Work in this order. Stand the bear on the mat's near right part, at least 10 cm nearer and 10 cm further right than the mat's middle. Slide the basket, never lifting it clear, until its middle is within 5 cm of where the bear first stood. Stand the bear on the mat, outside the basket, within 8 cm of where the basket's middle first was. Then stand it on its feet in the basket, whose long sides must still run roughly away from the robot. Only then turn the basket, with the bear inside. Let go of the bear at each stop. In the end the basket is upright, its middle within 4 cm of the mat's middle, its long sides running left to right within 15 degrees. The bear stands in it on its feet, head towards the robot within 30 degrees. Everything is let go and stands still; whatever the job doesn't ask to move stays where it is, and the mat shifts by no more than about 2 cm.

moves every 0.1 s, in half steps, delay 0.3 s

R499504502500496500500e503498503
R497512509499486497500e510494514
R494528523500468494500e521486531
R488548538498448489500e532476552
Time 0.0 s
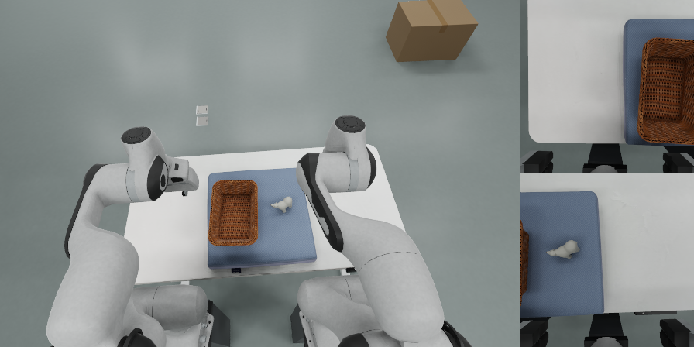C558 R548706365500600499600500505078e555642247 L424708360501600497600499507078e430641242

R479570550497430486500e540470577
R470592557494414483500e541464598
R458608561491398479500e536464616
R446620559489386477500e525464629
R435628555488378474500e511470636
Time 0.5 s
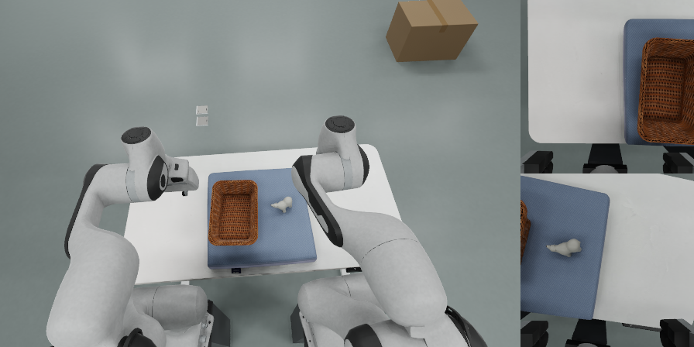C558 R545712371506600501593494535078e559640254 L424708360501600497600499507078e430641242

R427634548486372474500e494474638
R420634539484368473500e477482637
R418632527484368473500e463488629
R419626517483372472500e450494618
R423618506484380475500e443500603
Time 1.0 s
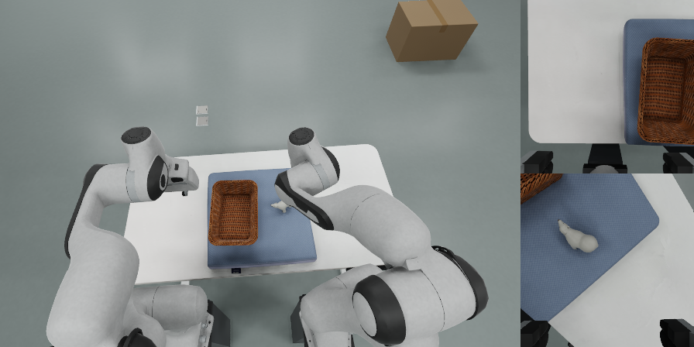C558 R533733381520598506540486590078e561635275 L424708360501600497600499507078e430641242

R432606498484390475500e440504587
R444590494486406480500e445506569
R459572491487424483500e453506553
R475550493492448488500e466506534
R491530497494468493500e482504519
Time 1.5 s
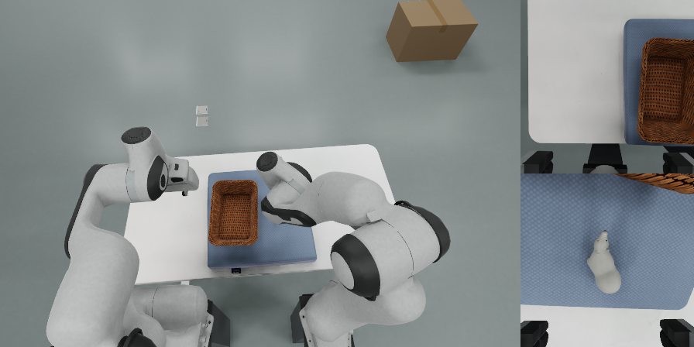C558 R517753382528595516466494594078e553634293 L424708360501600497600499507078e430641242

R500514500497482497500
R506506502499490497500
R506504502500494500500
R504504501
R504504500
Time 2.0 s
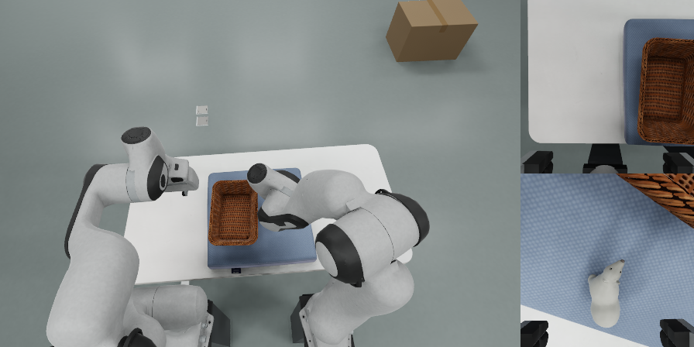C558 R513759381529594518448500585078e548634298 L424708360501600497600499507078e430641242

R504504500
R503504497
R501504496
R500504496
R501502496
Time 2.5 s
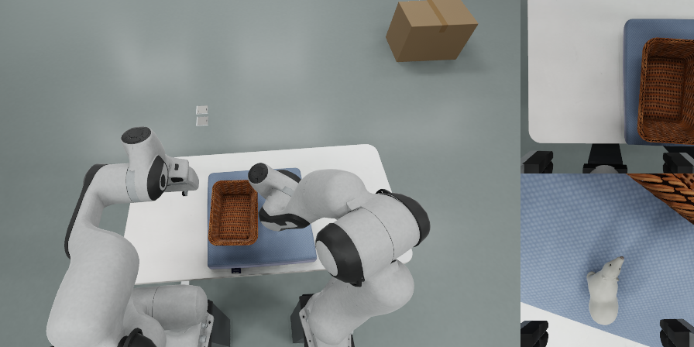C558 R514759382529594518446500584078e549634298 L424708360501600497600499507078e430641242

R501502498
hold
hold
hold
R507516505
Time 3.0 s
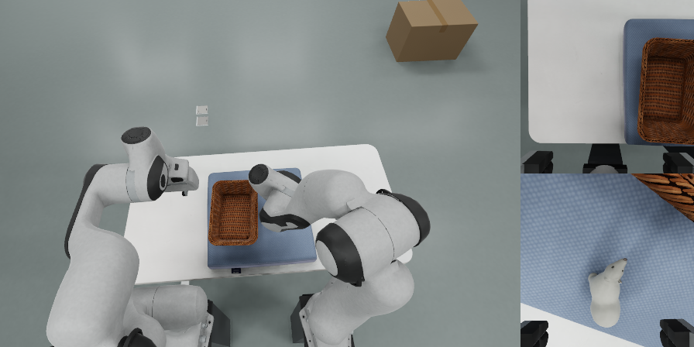C558 R514760381528594518446500584078e548635299 L424708360501600497600499507078e430641242

R512534509
R520560514501500498495
R527580519499500497495
R527584520499502497491
R525578520501504498491
R518562520501504498491
R512548519
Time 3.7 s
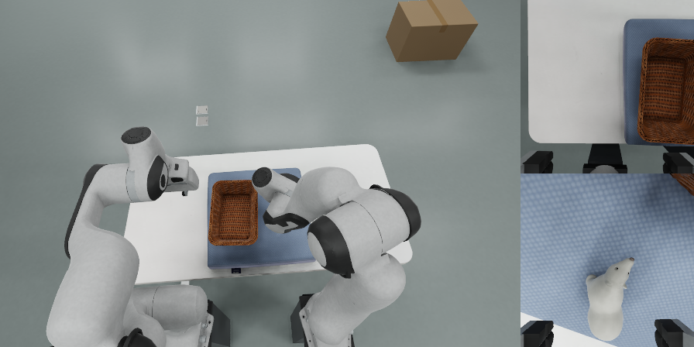C558 R517768382527594518444500583066e544636303 L424708360501600497600499507078e430641242

R505528521503506499491
R503514520503506497491
R499504519505506498495
R500500517504504500491
R500500513503504499491
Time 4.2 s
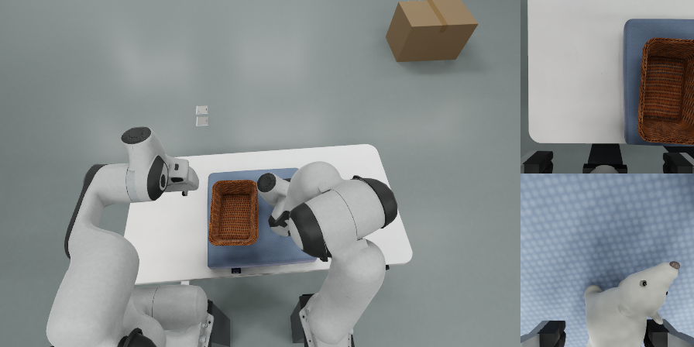C558 R520777383528594517444501583041e537639310 L424708360501600497600499507078e430641242

R500500513503504499491
R500500511503504499495
R501502509503504499495
R500484504500502500495
R499464502500500500506
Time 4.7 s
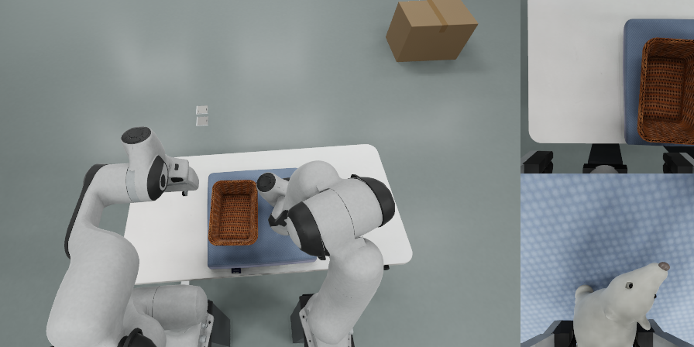C558 R520777384528594518445500583038e536639311 L424708360501600497600499507078e430641242

R499448497
R498434493
R498444489
R499458487
R500474483496498500500
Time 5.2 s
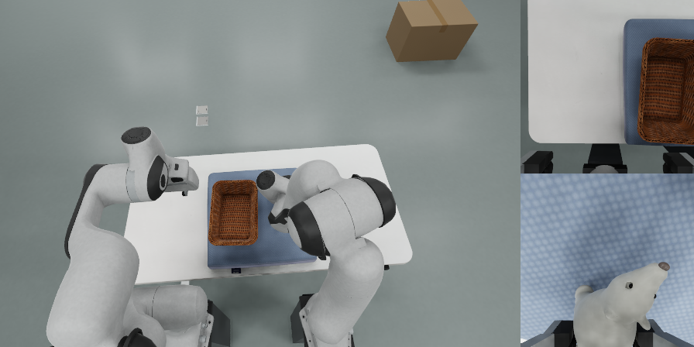C558 R520774387529594520446499584038e537639310 L424708360501600497600499507078e430641242

R501484481494498500500
R501490479494498500500
R501490479494496500500
R501490481493498502500
R501490485
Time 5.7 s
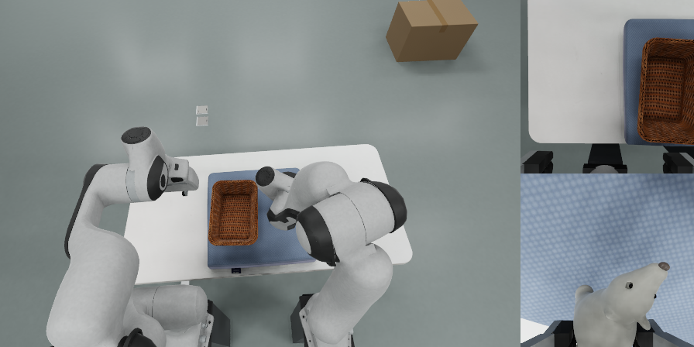C558 R520770387530593520446499584038e541637307 L424708360501600497600499507078e430641242

R502492490
R501496496
hold
hold
R501504503
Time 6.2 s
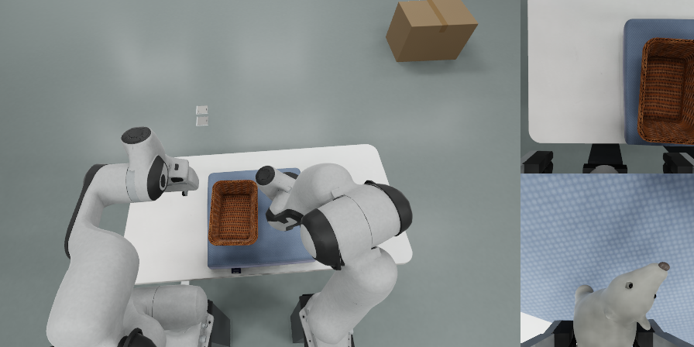C558 R520768385529594518445501584038e543637305 L424708360501600497600499507078e430641242

R499504502
R499504502
R499504502
R499504502
R499504502
R499504502
R503504491500510500500 L502506501
R510504478500520500500 L506514500
R516502463503534499500 L513526500
R520500452503546499500 L519538501
R518494447502552501500 L525548503
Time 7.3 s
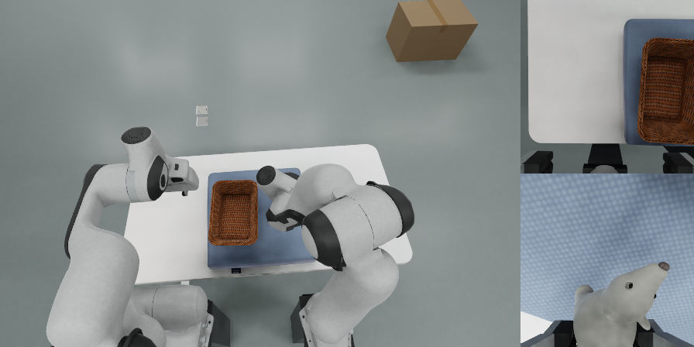C558 R520768384529594517448501585038e543636305 L424708360501600497600499507078e430641242

R516490446504554501500 L529554502
R515486448504554501500 L531556503503500499500
R515486448504556501500 L531558503
R512488449504556501500 L530558500
R512488451504556501500 L530556500
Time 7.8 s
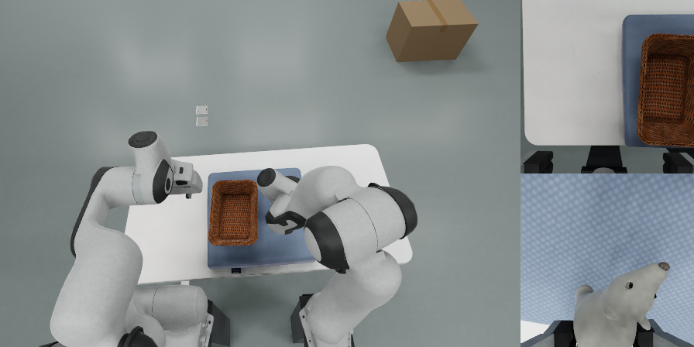C558 R524770376534594507475502597038e545636303 L426715360500600496600500506078e430641244

R511488453504556501500 L530556500503500499500
R510488455504556501500 L530556500
R512490455504556501500 L530556500
R512490455504556501500 L530556500
R514490456504556501500 L530556500503500499500
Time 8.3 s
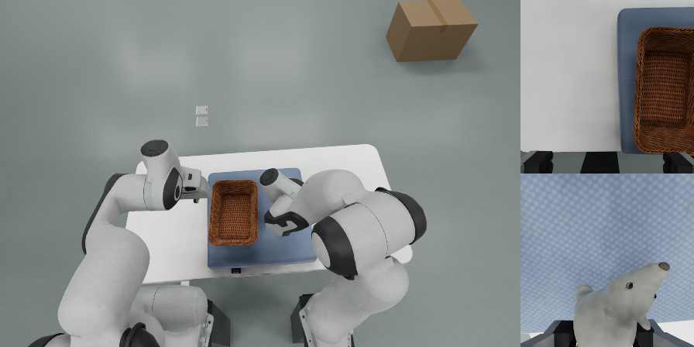C558 R527770368535594495509502600038e548635300 L431723360500600497600500505078e430640246

R516490457504556501500 L529556502
R516488457504556500500 L530556500
R517488455504556500500 L530556500
R517488455504558501500 L530556500503500499500
R517490455504558501500 L530556500
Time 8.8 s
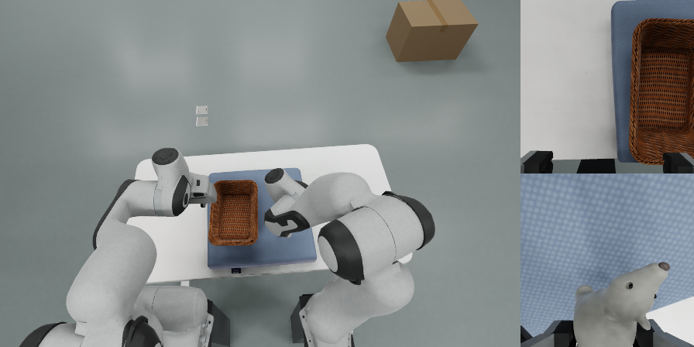C558 R530770361532594484541502591038e551634298 L435732360500600498600500504078e430638249

R517490453504558501500 L530556500
R518490451504558501500 L530556500
R519490447504558501500 L530556500503500499476
R520490446504558501500 L528556500503500499476
R520500446504552501500 L528554500503500499491
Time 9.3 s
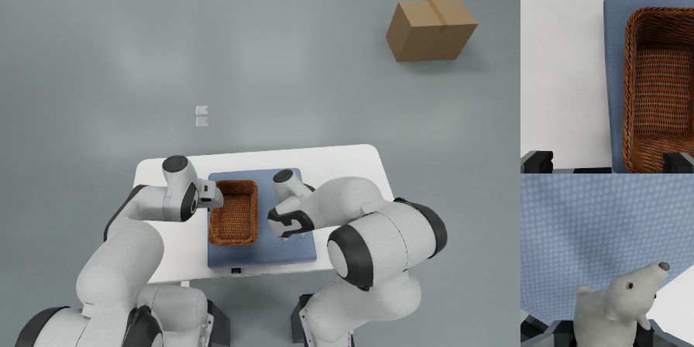C558 R533770353525593475569501572038e555634294 L439740361500600499600500503078e430637255

R517508449504546501500 L526550499500498500510
R514512456504538501500 L522544498
R507518470505526504500 L520538499
R502520482505516504500 L520534499
R502522490506510502500 L518530498
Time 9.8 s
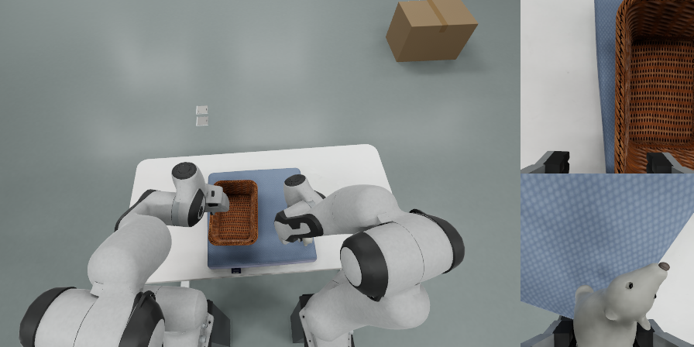C558 R537771344518593468587500549038e560634289 L443748361499600499600501502055e430635261

R500522496506508502500 L516528497503498499500
R501518498504508501500 L513522499
R502520501504506500500 L511522498
R501520503503506499500 L512520496
R500524504503506499500 L512522496
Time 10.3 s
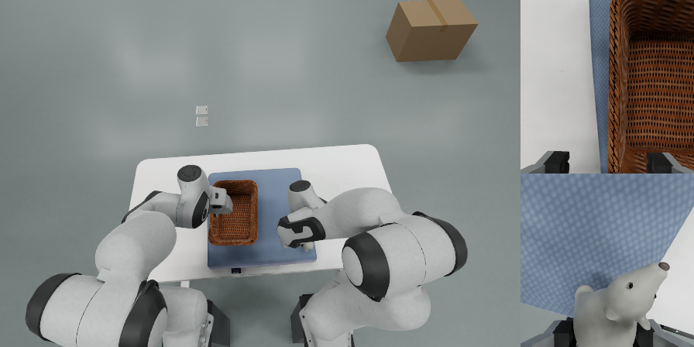C558 R537774341515594468589501545038e560634290 L445752361499600499600501501055e431634266

R499520504 L512518496
R499516504503504499540 L510516495
R499510504504502501540 L508512495
R498506506504502501529 L508510496
R496504505504502501507 L508508496
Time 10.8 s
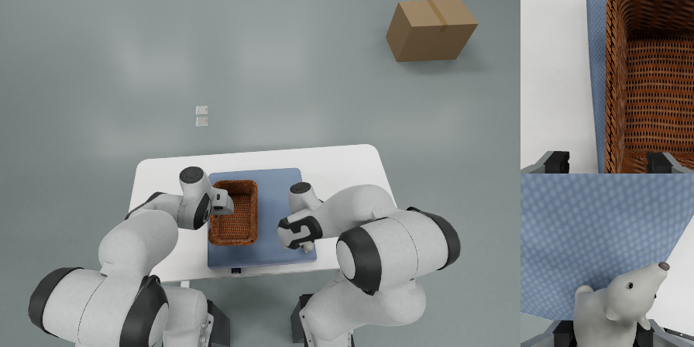C558 R538776341515593468590500544050e558634292 L446754361499600499600501501055e431634267

R497504503 L508508496
R497504503 L506508496
R497504501 L503506497
R498504499 L501504498
hold
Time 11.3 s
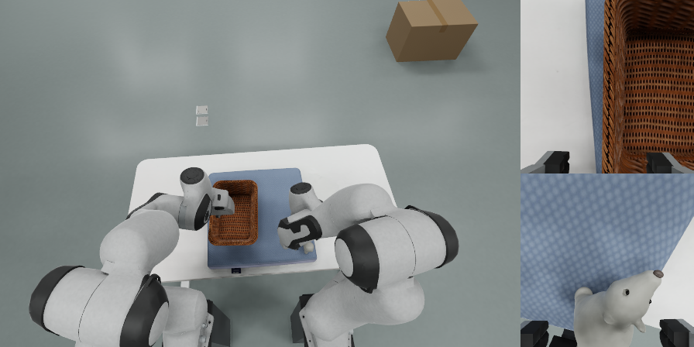C558 R537777342514594469590501543077e558634293 L446755361500600500600500502055e431634268

hold
hold
hold
hold
R497470508 L500514500
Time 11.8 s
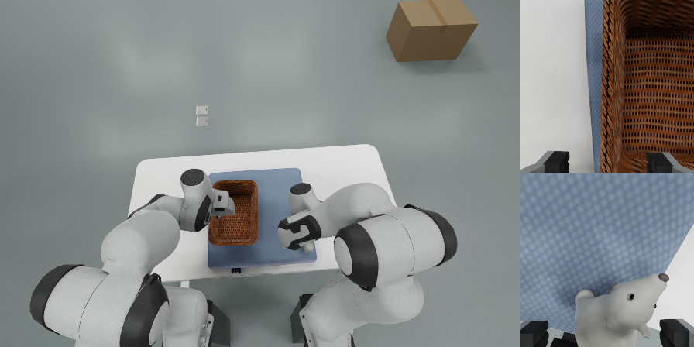C558 R537777342514594469590500543077e557634293 L446756361500600500600500503055e431634268

R494442515 L502530501
R494412521 L502544501500502500495
R494390528 L502552501498502499495
R498380529 L502554501498502499496
R501406520 L499540502
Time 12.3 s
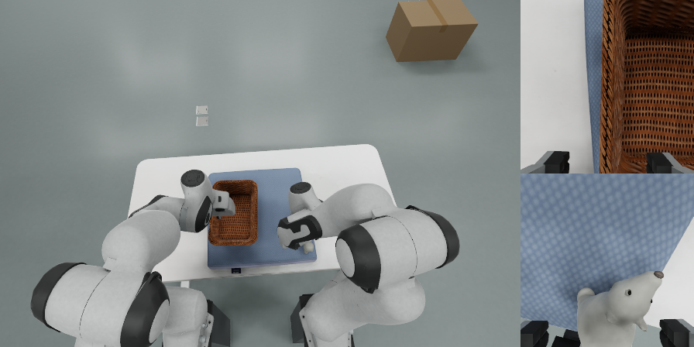C558 R537774343514594468591501542077e560634290 L447758361500600501600500502049e431634271

R517410517504502500500 L499532502497502501495
R532410518507506498500 L499524504499502502494
R541402522509508499500 L499522504499502502494
R534420517507506498500 L496516505499502502495
R545418517509508499500 L494510504499502502494
